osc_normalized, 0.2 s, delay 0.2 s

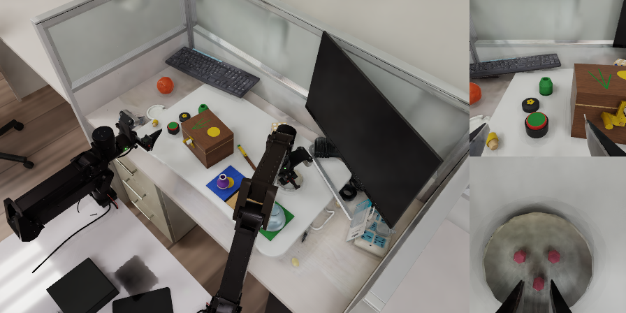R 463 -119 22, 25 -8 -96, -31 -95 0, 23. L 244 314 127, 100 5 -7, 5 -100 3, 87. Camera -150 -491 1063, 43 43 -79, 71 -70 0

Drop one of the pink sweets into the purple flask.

[0.000, 0.000, 0.000, 0.002, 0.000, 0.004, 0.94, 0.000, 0.000, 0.000, 0.000, 0.000, 0.000, -1.00]
